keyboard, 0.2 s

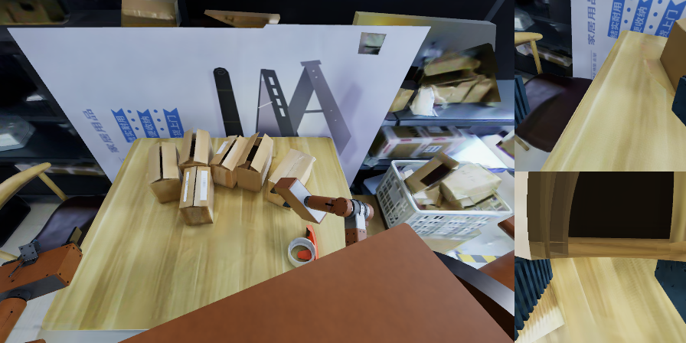R 83 668 444, -42 71 57, 65 67 -36, 63. L -524 555 237, -31 36 88, 94 -4 35, 88. Base. Head -21 50. Camera 756, 0 76 64, 100 0 0

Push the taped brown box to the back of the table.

R> d12 f1 w25 i1 q2 l1 x1
